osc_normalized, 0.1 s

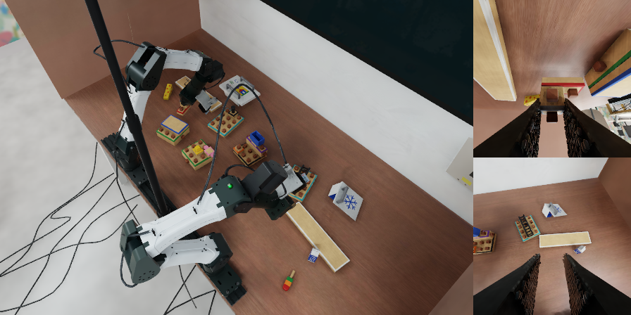R 240 -300 240, 69 -16 -70, -22 -97 1, 34. L 337 356 74, -20 45 -87, -93 -37 2, 31. Camera -168 -549 1070, 38 44 -81, 76 -65 0

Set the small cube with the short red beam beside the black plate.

[0.000, 0.000, 0.000, 0.000, 0.000, 0.000, 0.25, -0.012, -0.071, 0.035, -0.041, -0.038, 0.021, 1.00]
